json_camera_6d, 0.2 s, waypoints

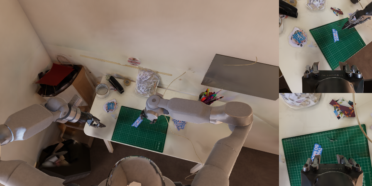R 40 159 1383, -11 36 93, 91 42 -5, 47. L -204 162 1299, 57 32 76, 63 43 -65, 57. Camera 1362, 1 -44 -90
{"right": {"position": [0.040, 0.159, 1.383], "rotation": [0.408, -0.835, 0.370, 0.906, 0.420, -0.051], "gripper": 0.047}, "left": {"position": [-0.204, 0.162, 1.299], "rotation": [0.535, -0.844, -0.046, 0.627, 0.433, -0.648], "gripper": 0.057}}

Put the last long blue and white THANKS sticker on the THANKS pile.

{"right": {"position": [0.022, 0.161, 1.390], "rotation": [0.475, -0.795, 0.378, 0.875, 0.472, -0.107], "gripper": 0.046}, "left": {"position": [-0.205, 0.167, 1.289], "rotation": [0.553, -0.827, -0.098, 0.573, 0.464, -0.676], "gripper": 0.059}}
